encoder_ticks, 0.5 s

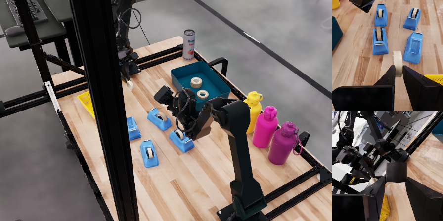R joints 1 117 48 64 2 53, 7 66 150, 4 100 -9, 61 -9 -79, 25. L joints -44 52 30 -30 -38 -39, -84 222 144, 12 -76 -64, -99 -15 0, 11. Camera -449 -754 981, 35 62 -70, 87 -49 0
2055,3378,2597,2773,2070,2650,25,1546,2645,2385,1701,1612,1600,11

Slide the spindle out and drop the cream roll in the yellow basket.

2017,3338,2618,2659,1946,2248,14,1301,2960,2570,1520,1733,1235,0
